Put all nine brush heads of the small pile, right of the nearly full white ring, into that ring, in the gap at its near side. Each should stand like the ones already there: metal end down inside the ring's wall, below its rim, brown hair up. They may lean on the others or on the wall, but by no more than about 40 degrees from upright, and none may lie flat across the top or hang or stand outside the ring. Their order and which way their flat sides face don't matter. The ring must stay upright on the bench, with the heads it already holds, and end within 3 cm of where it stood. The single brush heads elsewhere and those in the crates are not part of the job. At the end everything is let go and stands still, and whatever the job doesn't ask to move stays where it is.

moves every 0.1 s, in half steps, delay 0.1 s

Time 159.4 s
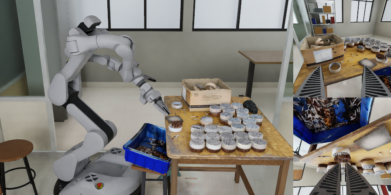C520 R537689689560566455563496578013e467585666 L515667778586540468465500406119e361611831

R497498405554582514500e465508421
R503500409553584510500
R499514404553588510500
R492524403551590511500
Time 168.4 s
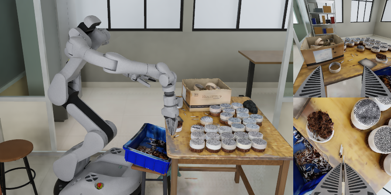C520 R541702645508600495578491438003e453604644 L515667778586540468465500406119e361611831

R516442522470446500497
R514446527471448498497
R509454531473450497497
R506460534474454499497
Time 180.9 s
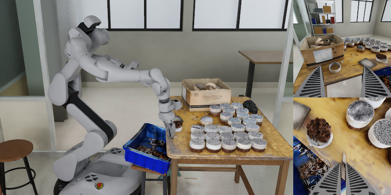C520 R538709647516598513561501421013e444614639 L515667778586540468465500406119e361611831

R498490488492502507500
R504490494
R502496493
R502496495
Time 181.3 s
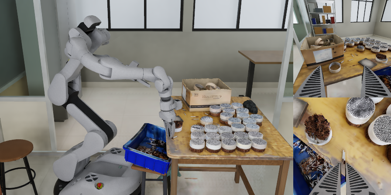C520 R537708646512599510560501420013e448612641 L515667778586540468465500406119e361611831

R502496495
R502496495
R503496497
R501498497
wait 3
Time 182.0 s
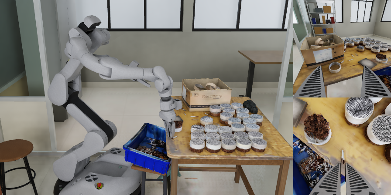C520 R538708645513599510560500420013e449612642 L515667778586540468465500406119e361611831

hold
R499502496498500505500
R497502492495502508500
R498502494493502511500
R498502494491500512500
R500502494491500512500
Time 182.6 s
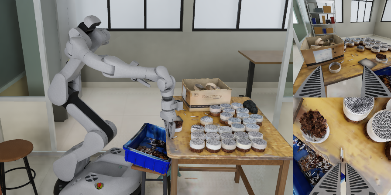C520 R537708643507600506559501419013e452611646 L515667778586540468465500406119e361611831

R500502496493500509500
R504504500
R503508503
R501510502
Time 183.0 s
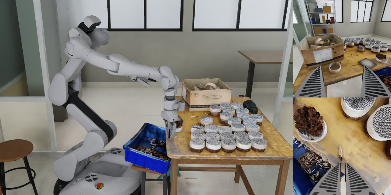C520 R537709643502600502559500419013e457610652 L515667778586540468465500406119e361611831

R498510501
R498510501
R497508499
R497506499
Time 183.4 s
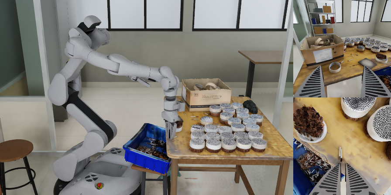C520 R537709643502600502559501419013e457610653 L515667778586540468465500406119e361611831

R497504499
R497504499
R497504499
R498504501
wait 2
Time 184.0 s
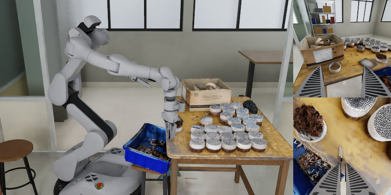C520 R537710643502600502559501419013e457610652 L515667778586540468465500406119e361611831

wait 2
R498500501497500497500
R498498501493500494500
R496498506493502492500
R497500503491502493500
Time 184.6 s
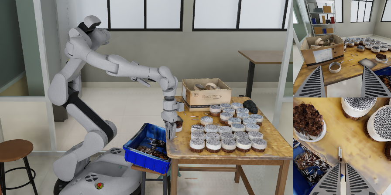C520 R537710642505600498559496420013e455611651 L515667778586540468465500406119e361611831

R495502504495500498500
R498502505
R503500508
R508500510
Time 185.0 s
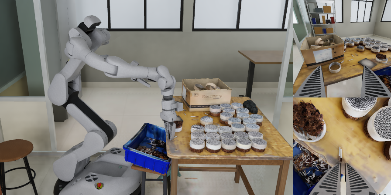C520 R537710643506600495559492420013e454612649 L515667778586540468465500406119e361611831

R513500512
R515498512
R517498513e512488510
R523496515e512488510
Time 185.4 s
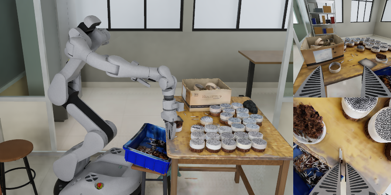C520 R538711644505600495558493419013e456612652 L515667778586540468465500406119e361611831

R528496518
R521498518
R516498515
R500500500500500500500
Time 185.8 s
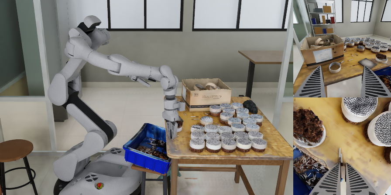C520 R540711645505600495558493419013e457610654 L515667778586540468465500406119e361611831

R500500500
R496500495
R491500493
R491500493
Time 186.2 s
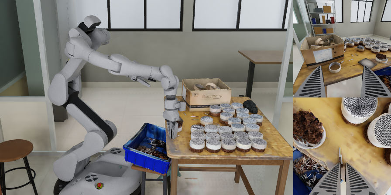C520 R540711645506600495558493419013e458610655 L515667778586540468465500406119e361611831

R494500496
hold
hold
R498498501
R498496501
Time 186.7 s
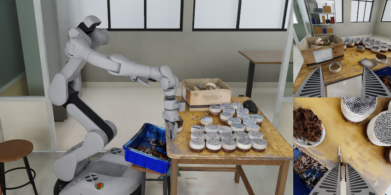C520 R540711644505600495558493419013e457610654 L515667778586540468465500406119e361611831

R499494503
R499494503
R501494502
R503494501
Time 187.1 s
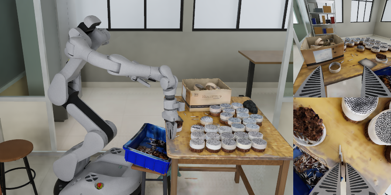C520 R539711644505600495558493419013e457610653 L515667778586540468465500406119e361611831

R503496503
R503496503
R503496501
R503496501
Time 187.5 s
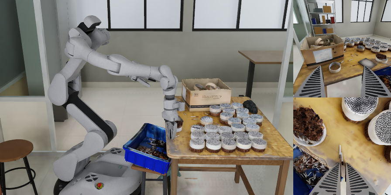C520 R539710644505600495558493419013e457610653 L515667778586540468465500406119e361611831

hold
hold
hold
R503500503501498497500
R506500504500496496500
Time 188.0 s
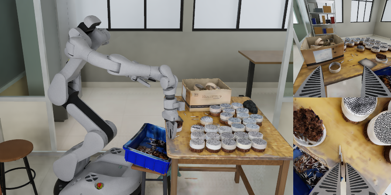C520 R540710645506600495558493419013e457610653 L515667778586540468465500406119e361611831

R505504502
R504508505
R507506508
R507506508
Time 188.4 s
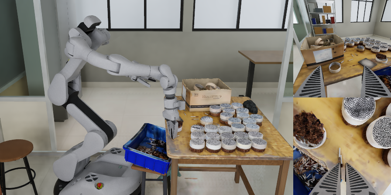C520 R541709646508600495559492420013e457610653 L515667778586540468465500406119e361611831

R506506504
R504504500
R504504499
R503504497
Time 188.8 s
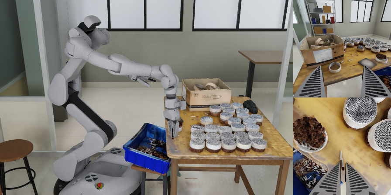C520 R542710648507600496559492419013e458610655 L515667778586540468465500406119e361611831

R502504495
R500502494
R497502492504500499500
R495500491509498495500
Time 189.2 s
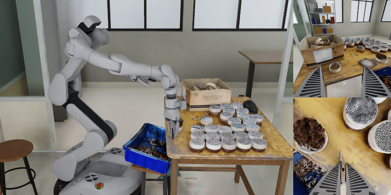C520 R543710647508600496559493419013e457610654 L515667778586540468465500406119e361611831

R494502496514498493500e474494452
R492506495515500494500e474496458
R498500488511500494500
R500500496511500494500
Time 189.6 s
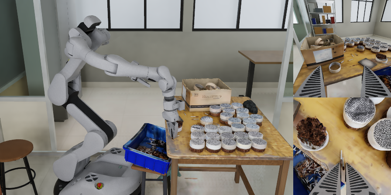C520 R542710647512599505559497419013e454610647 L515667778586540468465500406119e361611831

R497506499508498497500
R497508499
R498508501
R495508498
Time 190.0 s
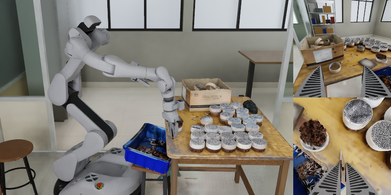C520 R542709647514599510559499420013e452610645 L515667778586540468465500406119e361611831

R496508500
R497508499
R497508499
R497506499
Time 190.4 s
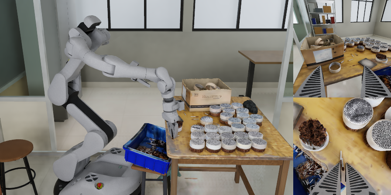C520 R542710647514599510559500420013e451610645 L515667778586540468465500406119e361611831

R499504498
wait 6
R499498498
R497498499
R497498497
R497498497
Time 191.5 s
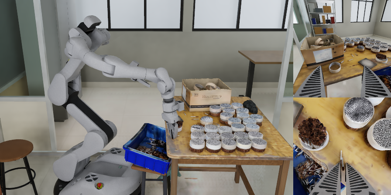C520 R542711647514599510560500420013e451611645 L515667778586540468465500406119e361611831

hold
R500500500
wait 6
R497502499
hold
R498502501500500500495
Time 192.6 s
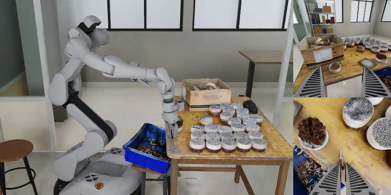C520 R542711647514599510560499420013e451611644 L515667778586540468465500406119e361611831

R498502501500500500495
R498502501500500500495
R499502498500502500495
R501502497500502500495
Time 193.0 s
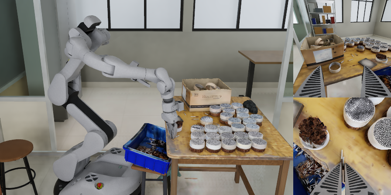C520 R541711647513599510560500420004e451611644 L515667778586540468465500406119e361611831

R502502495
R502502495
R502502495
R502502495497500499509
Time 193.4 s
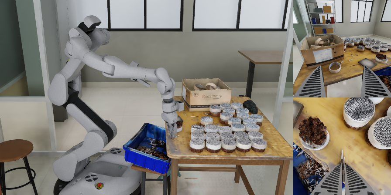C520 R541711647513599510559500419004e451611645 L515667778586540468465500406119e361611831

R502502495
R502502495
R502502495
R502502495
R502502495
R502502495
R502502495
R502502495
R502500495499500498490
R502500495
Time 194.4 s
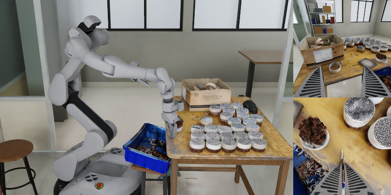C520 R541711647513599510559500419004e451611645 L515667778586540468465500406119e361611831

R500500496
hold
hold
hold
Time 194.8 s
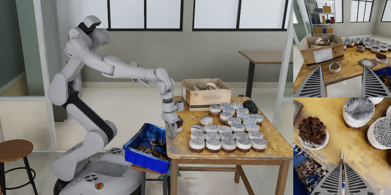C520 R541711647514599510559500420003e451611644 L515667778586540468465500406119e361611831

hold
R502498499
R502496499
R501490497
R501486497
R502478499498496501496
R503476503496492501497
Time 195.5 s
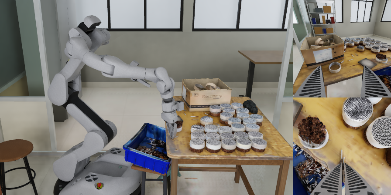C520 R541709646513599509560499420003e451610644 L515667778586540468465500406119e361611831

R507472502491484503497
R508470504486478503497
R515460505482468502497
R514456510478462504497
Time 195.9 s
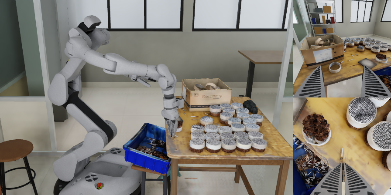C520 R540706645509600502568495427003e453606645 L515667778586540468465500406119e361611831

R518446519475454503497
R516442526471446502497
R514444531471446502497
R511450536473450501497
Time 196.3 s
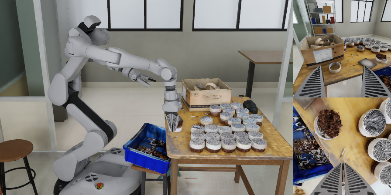C520 R542698647508599485588486454003e456598645 L515667778586540468465500406119e361611831

R508458540474452499497
R505464543476454498497
R503470544475456496497
R503474544475456496497
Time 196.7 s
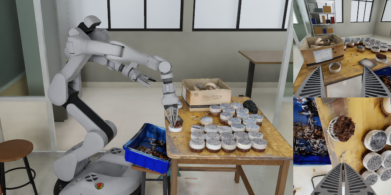C520 R543690655517593469598480492003e458589646 L515667778586540468465500406119e361611831

R499478545473456497497
R500478547473454495497
R498480548473456495497
R496482546472458493497
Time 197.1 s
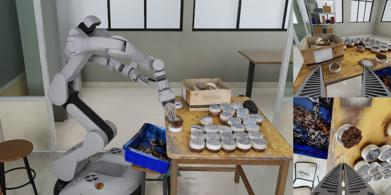C520 R543688662528587459595479522003e460584648 L515667778586540468465500406119e361611831

R497486544476462494497
R496490542479466495497
R498494535479470495497
R495498534481472494497
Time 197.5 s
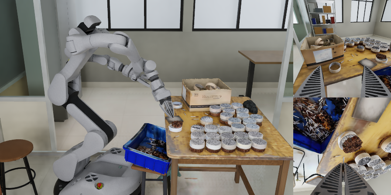C520 R542686671544577454584482551003e463579654 L515667778586540468465500406119e361611831

R496500529483474495497
R496502525483476495497
R498504522483478495497
R498506522485480495497
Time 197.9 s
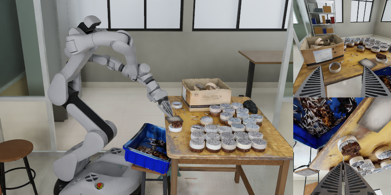C520 R541687675553571453575486564003e465578659 L515667778586540468465500406119e361611831

R499508520485480495497
R497510516486482497497
R495514515487482499497
R497514514486482497497
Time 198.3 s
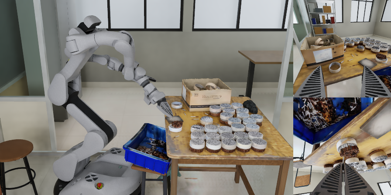C520 R541688678561564453566491574003e467578664 L515667778586540468465500406119e361611831

R496514512488484496497
R497514514489484498497
R498514511489484498497
R498512511489484498497
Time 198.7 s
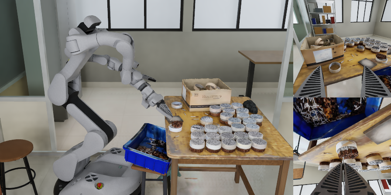C520 R541691680568558455557496582003e469580669 L515667778586540468465500406119e361611831

R497512510489486498497
R497512510488486496497e502524510
R499512509488486496497e500528506
R494516500487488499497
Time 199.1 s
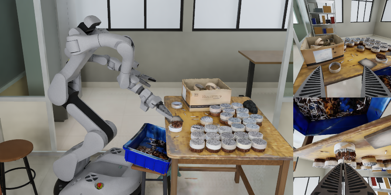C520 R542692682575552458548502588003e470583673 L515667778586540468465500406119e361611831

R497512503489488498497
R498510507488488496497
R498510507488488496497
R500510511488488496497e498524507
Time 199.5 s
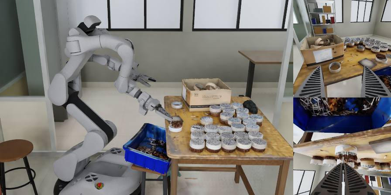C520 R541695682580546461539510591003e470587677 L515667778586540468465500406119e361611831

R498510507490490497497e498524494
R493514494494496500497
R496510495
R497504499
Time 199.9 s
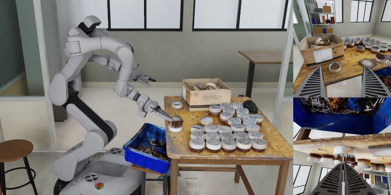C520 R541696683582543463535513593003e470591678 L515667778586540468465500406119e361611831

hold
hold
R497510499498500501509
R497518497
R496522500
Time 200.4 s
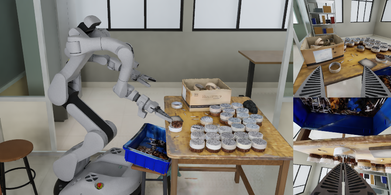C520 R541697683582543463535513593003e470592678 L515667778586540468465500406119e361611831

R496522500e494526483
R494518502e494522479
R493516492
R496510500
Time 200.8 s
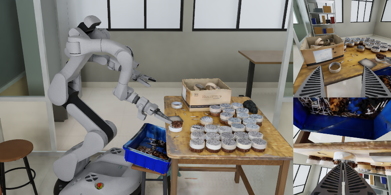C520 R541701683583542463535514593003e469596676 L515667778586540468465500406119e361611831

R498504501
R498502501501500502514
R498502501501500502506e497504486
Re498506488
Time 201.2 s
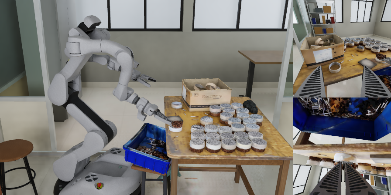C520 R540702683582543463535514593010e469597675 L515667778586540468465500406119e361611831

R498502494
hold
hold
hold
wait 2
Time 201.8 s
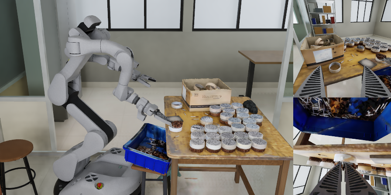C520 R540702682582543462535514593009e468597674 L515667778586540468465500406119e361611831

hold
hold
R497498503
R491494505
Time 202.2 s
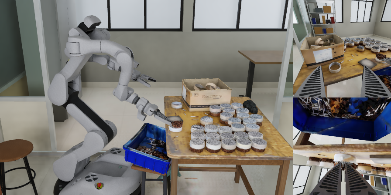C520 R540702682582543462535514593009e468596674 L515667778586540468465500406119e361611831

R484486510500500506500
R481476511502500510500e501462480
R479460501499500515500e500436466
R478448498499500520500
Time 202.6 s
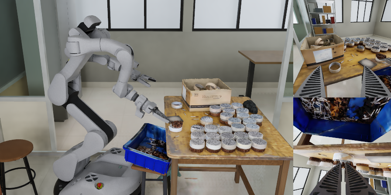C520 R536699686580548463534515593009e469592672 L515667778586540468465500406119e361611831

R491446486519528512505
R501452474539556503505
R505468451549574499500
R505478432551578500500e475508437
